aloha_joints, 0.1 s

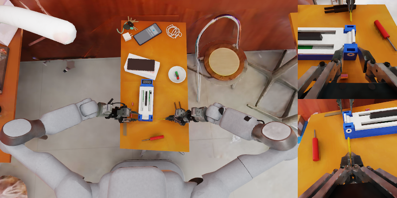R joints 55 32 -132 107 61 19 -28, 355 -129 43, 3 76 -65, 100 -5 -1, 5. L joints -35 -40 104 -104 -60 -12 29, 366 27 50, -4 -81 -59, -100 5 0, 28. Camera 118 -30 1391, 25 0 -97, -1 -100 0
[-0.605, -0.699, 1.811, -1.811, -1.040, -0.205, 0.502, 0.32, 0.960, 0.556, -2.301, 1.864, 1.064, 0.329, -0.486, 0.06]

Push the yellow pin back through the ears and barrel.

[-0.604, -0.701, 1.811, -1.811, -1.041, -0.204, 0.500, 0.00, 0.945, 0.568, -2.289, 1.861, 1.069, 0.332, -0.475, 0.00]
